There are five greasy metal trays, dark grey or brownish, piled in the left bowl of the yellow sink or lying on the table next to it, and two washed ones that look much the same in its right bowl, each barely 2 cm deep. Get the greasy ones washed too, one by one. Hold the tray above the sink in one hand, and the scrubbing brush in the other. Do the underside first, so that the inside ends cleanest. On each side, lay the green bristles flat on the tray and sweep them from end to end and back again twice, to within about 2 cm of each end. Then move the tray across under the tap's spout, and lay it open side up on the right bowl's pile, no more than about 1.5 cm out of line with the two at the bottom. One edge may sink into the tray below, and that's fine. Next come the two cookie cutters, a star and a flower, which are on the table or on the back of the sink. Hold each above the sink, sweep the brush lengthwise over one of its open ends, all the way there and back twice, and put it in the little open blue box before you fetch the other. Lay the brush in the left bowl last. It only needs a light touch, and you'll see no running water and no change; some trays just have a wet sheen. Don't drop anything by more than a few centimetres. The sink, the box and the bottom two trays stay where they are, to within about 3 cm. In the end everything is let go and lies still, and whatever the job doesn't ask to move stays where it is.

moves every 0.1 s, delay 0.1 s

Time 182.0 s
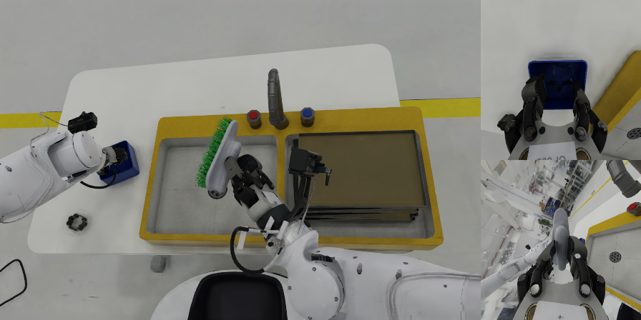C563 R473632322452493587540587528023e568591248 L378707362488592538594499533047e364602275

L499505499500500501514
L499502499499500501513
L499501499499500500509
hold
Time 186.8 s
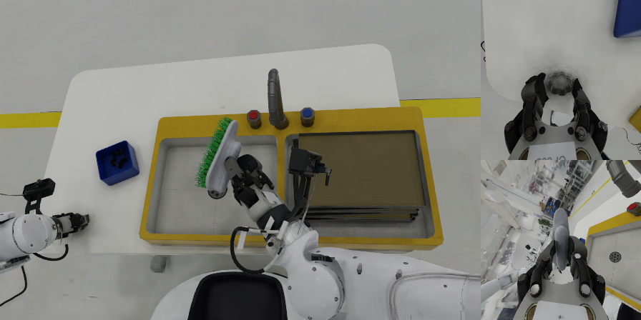C563 R473632322452493587540587528023e568591248 L354710321489592538596500528048e331594249

L500500500500500500494
L499500500500500500494
L500500500500500500494
L500500500500500500504
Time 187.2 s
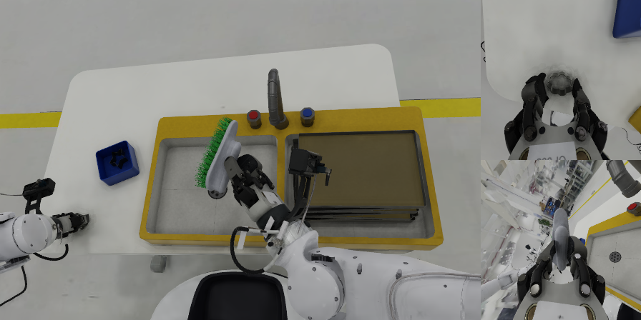C563 R473632322452493587540587528023e568591248 L354710321489592538596499528048e331594249

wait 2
L500486498
L500471497
L501450498499500499500
L503436499499500497500
L515438504494498490500
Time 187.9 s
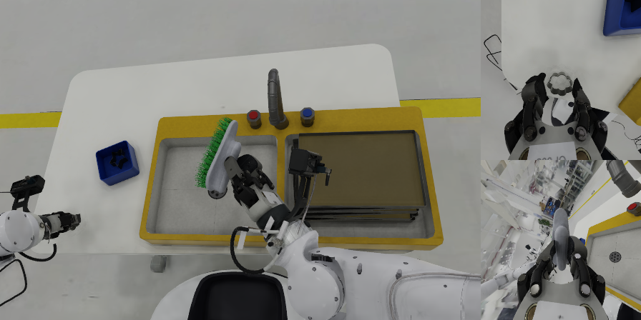C563 R473632322452493587540587528023e568591248 L355697318490593536596499528048e327587246

L525447506489496483500
L532455512488496480500
L532462512487496479500
L535468512485496479500
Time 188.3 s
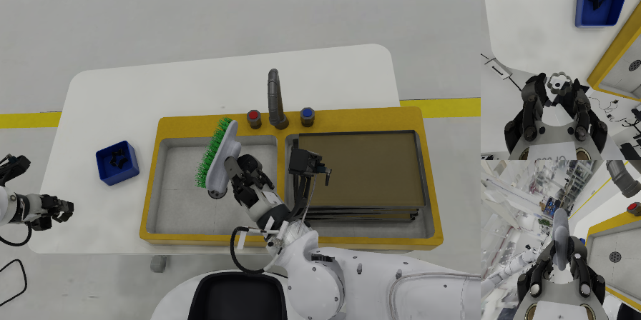C563 R473632322452493587540587528023e568591248 L366679317512598517592482534048e323578245

L536469513485495479500
L541470513486495478500
L542472512486496478500
L547474511485496478500
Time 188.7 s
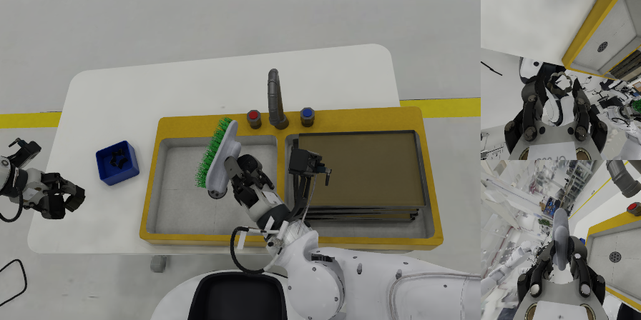C563 R473632322452493587540587528023e568591248 L382668319541591496581465547048e327579252

L550476511485496479500
L554478510484496479500
L557479510484496478500e527523525
L561480511484495478500e531525525
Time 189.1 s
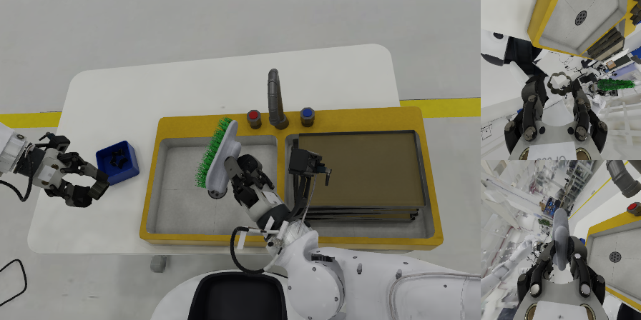C563 R473632322452493587540587528023e568591248 L403659321567571479566456561048e335585262

L564483509483495478500
L565483507483496478500
L565483508483496477500
R486500506 L554487506486497482500
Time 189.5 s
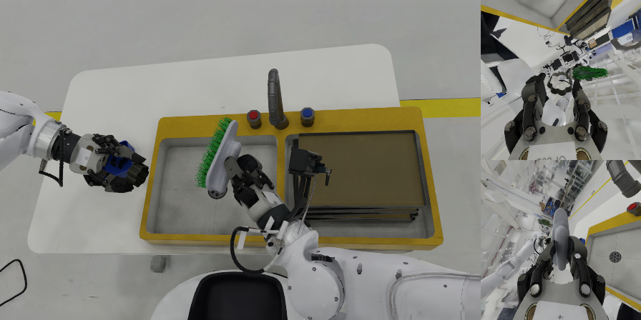C563 R473632322452493587540587528023e567592249 L429651323587540470547455576048e348594270

R471500511 L543491504490498486500
R466497512 L522494503495499492500
R469497511 L508499501498500498500
R483498507 Le499494503
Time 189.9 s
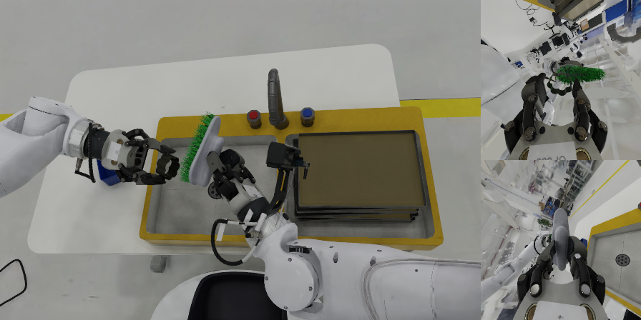C563 R462633326452494588540587528023e563595254 L443648324592522469538458582047e359600274

R493498503 Le498494503
hold
hold
hold
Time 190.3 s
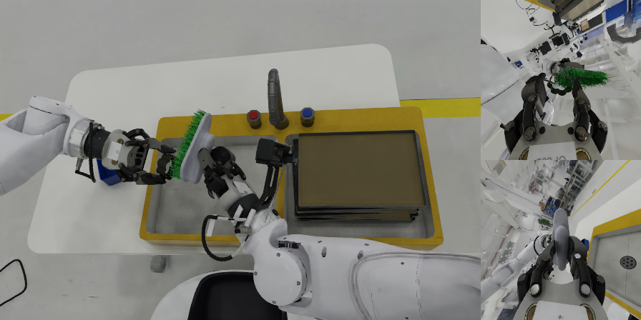C563 R461632327452494587540587528023e561596256 L443648323592522468538458582047e359599275

hold
R498500501
R497500501
R497500501
R498501502
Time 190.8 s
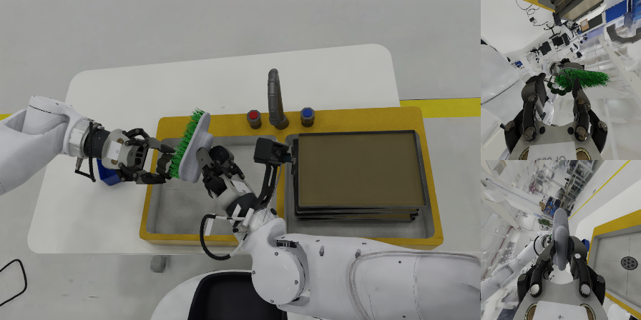C563 R460632327452493587540587528023e560597256 L443648324592522468538458582047e359598275

R497501502
R497501501
R497501501
R497501501
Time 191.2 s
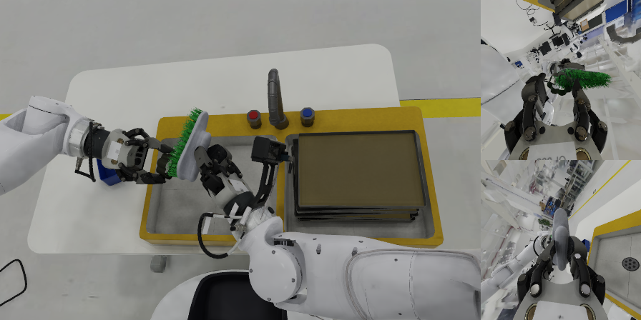C563 R459632328452493587540587528023e559597257 L443648324592523468538458582047e359598275

R497501501
R500500500
R500500500
hold
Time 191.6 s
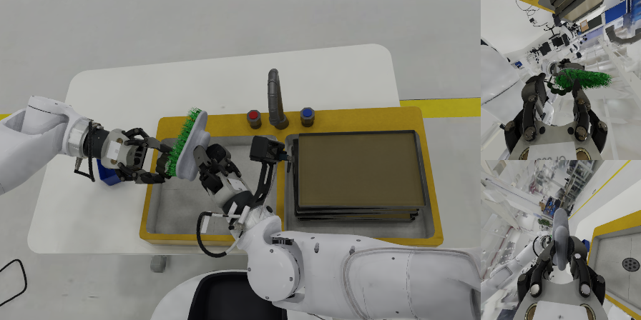C563 R458633329452494588540587528023e558598257 L443649324592523469538458583047e359598275

hold
R495506487
R489512475
R484517469
R483517467
R483517468
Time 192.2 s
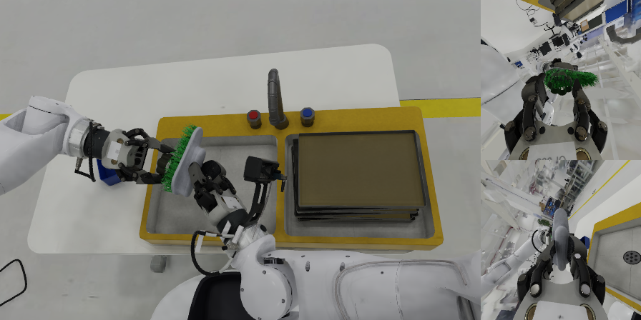C563 R455637321453493588540587529023e556601257 L443648324592523468538458582047e359598275

R481518466
R485513478e491517493
R486511481e492515492
R488510481
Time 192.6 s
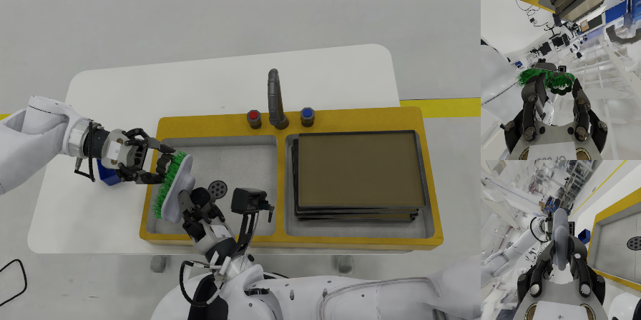C563 R449642311453493588541587528023e552608255 L443649324592523469538458582047e359598275

R490508482
R493505488
R502496507
R508489521
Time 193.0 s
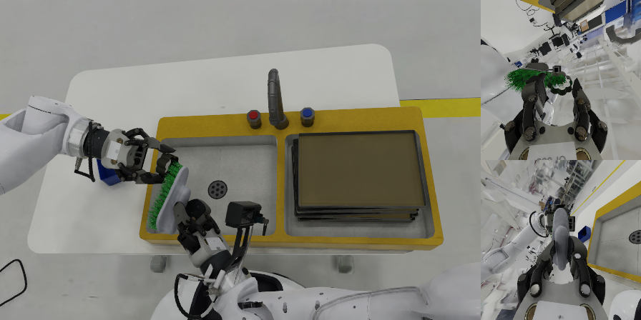C563 R447644307452494588540587528023e551610254 L443649324592523469538458582047e359598275

R513482531
R514479534
R514479533
R514478534e512487499 L501500498
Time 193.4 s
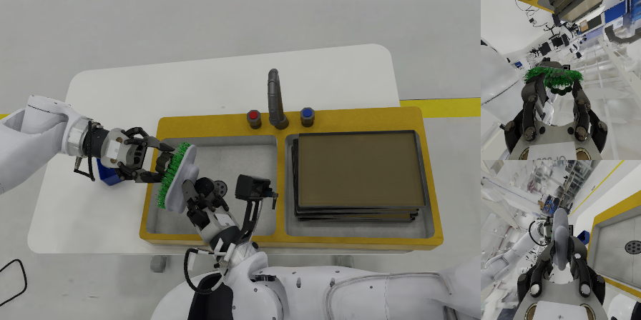C563 R453639319452495588540587527023e555604255 L443648324592523469538458582048e359598275

R510483522e509492497 L501500498
R510486517 L501501498
R509488516 L500502498
R508489515 L500502498
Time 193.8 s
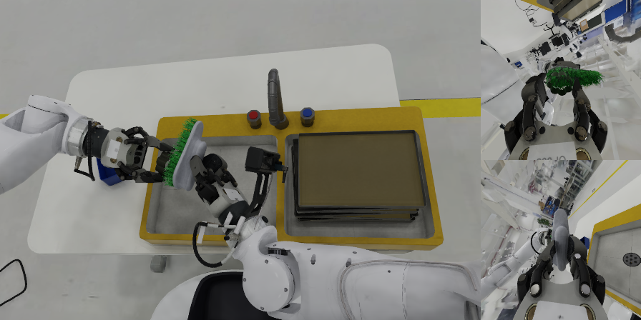C563 R457634327452495587540587528023e558601255 L443648324592522469538458582048e359598275

R505492509 L499502499
R496503491 L499503499
R490510477 L499503500
R483518466 L498503500
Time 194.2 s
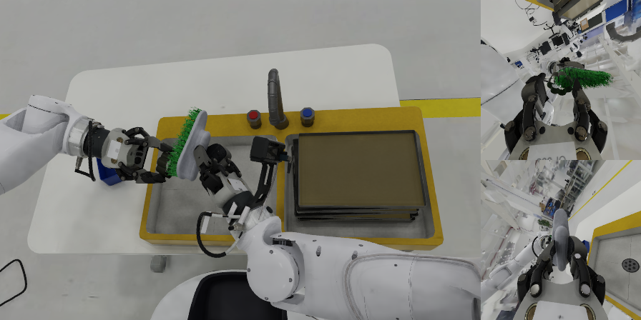C563 R458633327453493588540587529023e559600255 L444648324592522468538458582048e359598275

R482519464 L498502500
R482518465 L498502501
R483518465e490521488 L498502501
R487513477e493516490 L498502501
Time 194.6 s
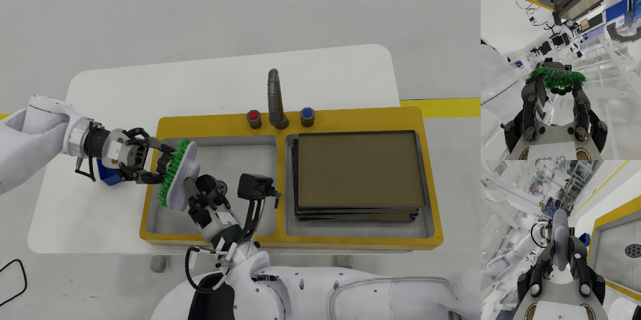C563 R451640313452493588540587529023e555607253 L444648324592522468538458582048e359598275

R488511482 L498502501
R488509482 L498502501
R490508483 L498501500
R494505488 L499501500
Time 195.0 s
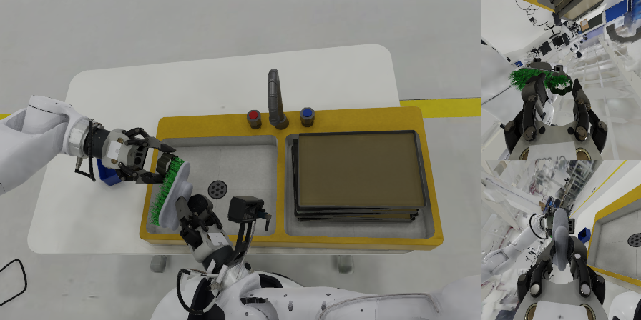C563 R447644307453493588540587528023e552611250 L443648324592522468538458582048e359598275

R502496507
R508489521 L499502501
R513483532
R514480532
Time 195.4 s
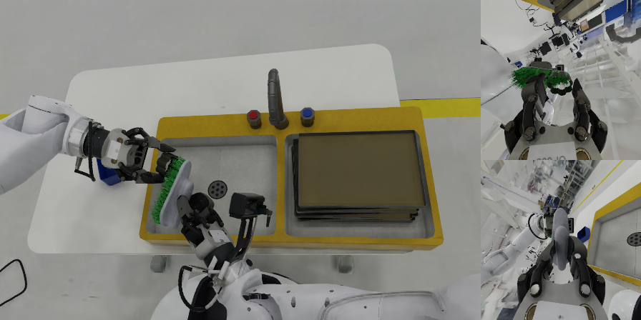C563 R450642313452495588540587527023e554609251 L443648324592523469538458582048e359598275

R512482528
R508484524e507493499
R507487519e506495498
R508489515 L500501498
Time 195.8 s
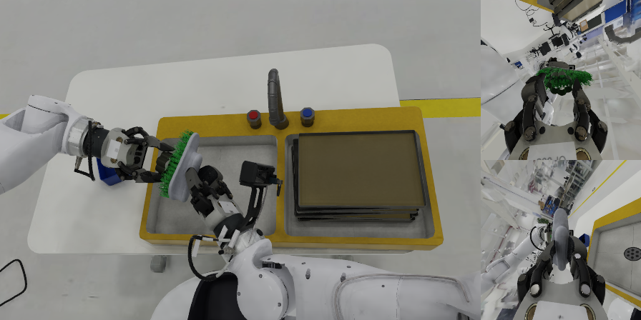C563 R454637322452494588540587528023e557605252 L443648324592523469538458582048e359598275

R504492510 L500501498
R503493508
R503493506
R505492507
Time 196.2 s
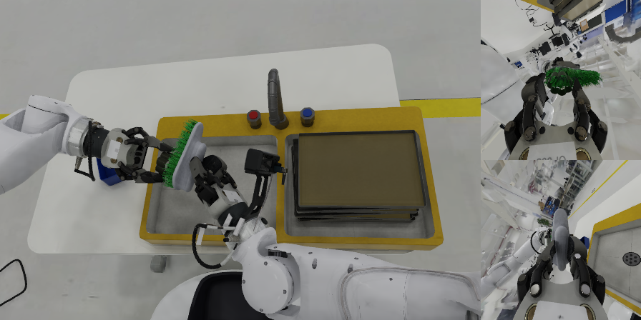C563 R456635325452494588540587528023e558603252 L443648324592522469538458582048e359598275

R505494506
R504495506
R503495506
R501496506
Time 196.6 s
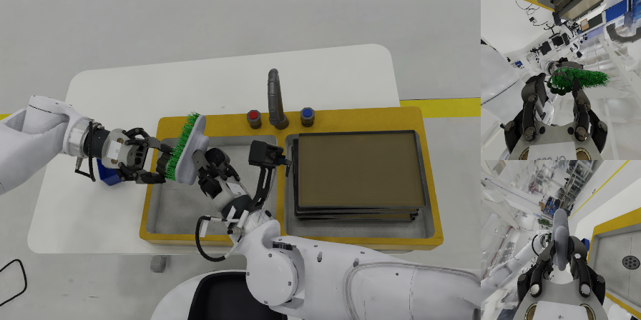C563 R458634327452494587540587528023e559602252 L443648324592522468538458582048e359598275

R500497504
R500498502
hold
hold
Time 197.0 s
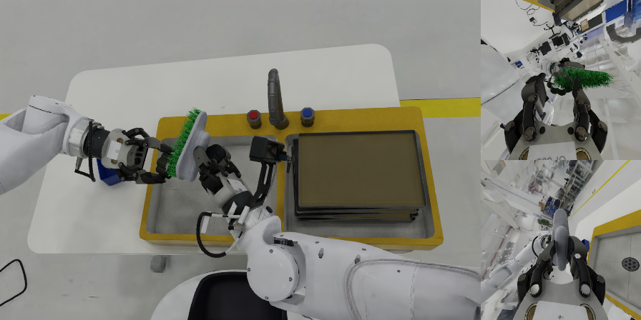C563 R458633329452494588540587528023e560601251 L443648324592522468538458582048e359598275

R499499500
hold
R500500500
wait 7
R513498493 L487498504501500501500
R525496487 L474496508502500502500
R534504483496501492490 L466503515508501511500
R536510482492501485490 L466511518514502518500
R518514491489501480490 L470512518516503520500
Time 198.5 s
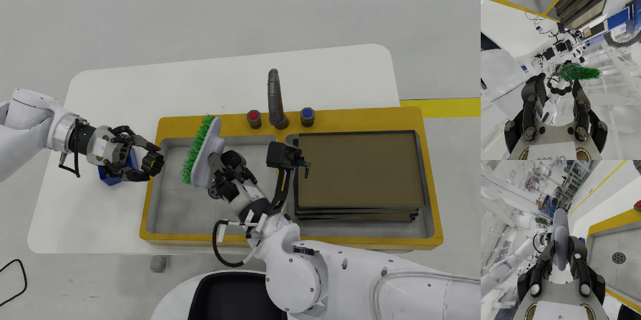C563 R467633324452500587546585525023e566596247 L433651327589534469544457579048e356594276

R500519502488502477490 L472513516516504521500
R487517505488500478490 L474514514516504521500e487477502
R484516505489500479490 L474513514516504520500e487478501
R483515505489500479490e481509522 L472514514516504521500
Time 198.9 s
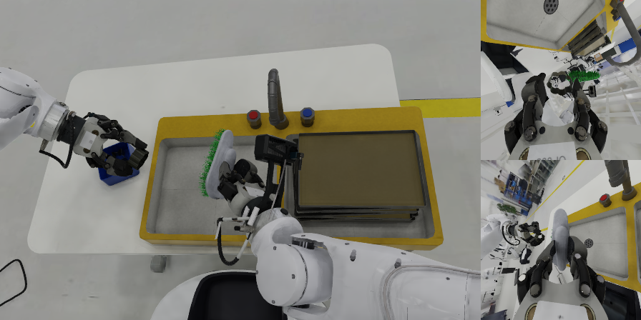C563 R467644325459532585572569508023e567592249 L421658334572565477561456566048e351587277

R482516505488500478490e475511526 L472514515516504521500
R482516506488500479490 L473514514515504520500
R482517506489500479490 L473515514515504520500
R483517507489500478490 L471516515515504521500
